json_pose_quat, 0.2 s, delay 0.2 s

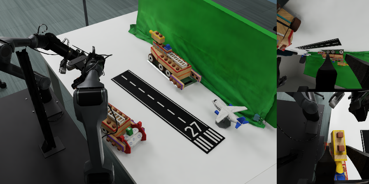R 139 98 159, -10 48 -87, 98 17 -2, 52. L 237 253 132, 66 -39 -64, 44 90 -9, 52. Camera -192 -832 994, 41 62 -67, 84 -55 0
{"right": {"position": [0.139, 0.098, 0.159], "rotation": [0.202, -0.625, -0.738, -0.155], "gripper": 0.052}, "left": {"position": [0.237, 0.253, 0.132], "rotation": [0.400, 0.184, 0.888, -0.135], "gripper": 0.052}}

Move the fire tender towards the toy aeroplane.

{"right": {"position": [0.139, 0.100, 0.165], "rotation": [0.206, -0.625, -0.735, -0.164]}, "left": {"gripper": 0.053}}
